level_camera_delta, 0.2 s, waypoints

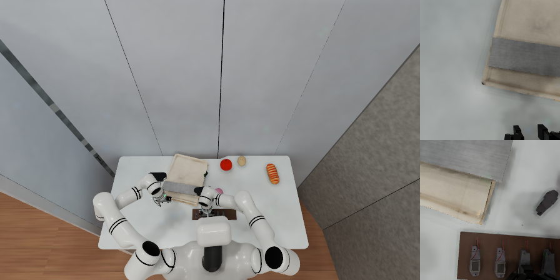R -29 1384 367, 0 100 0, 100 0 5, 0. L -268 1272 418, 0 99 11, 100 0 0, 28. Camera 1403, -1 84 55, 100 1 0

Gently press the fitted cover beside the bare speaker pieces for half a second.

R501492500500499500500
